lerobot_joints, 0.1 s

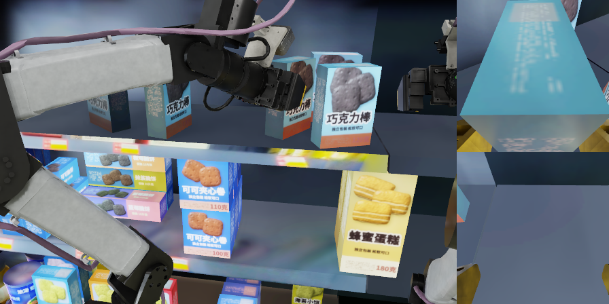R joints -17 52 65 -48 -16 -11, 274 -248 319, 84 3 -55, 4 -100 0, 94. L joints -38 53 57 -25 -4 -1, 263 21 332, 78 -51 -36, -55 -83 -1, 58. Camera -401 4 487, 91 15 -38, 16 -99 0
{"right_j1.pos": -17.3, "right_j2.pos": 51.9, "right_j3.pos": 64.9, "right_j4.pos": -47.8, "right_j5.pos": -16.1, "right_j6.pos": -11.2, "right_grip.pos": 100, "left_j1.pos": -37.9, "left_j2.pos": 53.1, "left_j3.pos": 57.0, "left_j4.pos": -25.4, "left_j5.pos": -4.2, "left_j6.pos": -1.1, "left_grip.pos": 61}

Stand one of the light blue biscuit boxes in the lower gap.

{"right_j1.pos": -17.3, "right_j2.pos": 51.9, "right_j3.pos": 64.9, "right_j4.pos": -47.8, "right_j5.pos": -16.1, "right_j6.pos": -11.2, "right_grip.pos": 100, "left_j1.pos": -37.9, "left_j2.pos": 53.5, "left_j3.pos": 55.7, "left_j4.pos": -24.6, "left_j5.pos": -4.2, "left_j6.pos": -1.3, "left_grip.pos": 27}
